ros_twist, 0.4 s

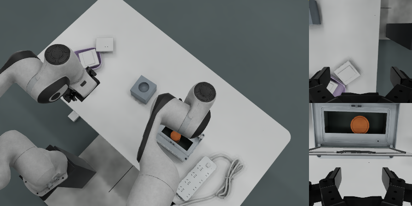R 544 -110 215, -1 4 -100, -8 100 4, 58. L 330 252 315, 1 2 -100, -100 0 -1, 85. Camera 224 -202 1424, 21 18 -96, 66 -75 0

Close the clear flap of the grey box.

right_twist: {linear: {x: -0.109, y: -0.009, z: -0.072}, angular: {x: -0.01, y: 0.01, z: 0.00}}
right_gripper: {position: 0.058}
left_twist: {linear: {x: 0.000, y: 0.000, z: 0.000}, angular: {x: 0.00, y: 0.00, z: 0.00}}
left_gripper: {position: 0.085}
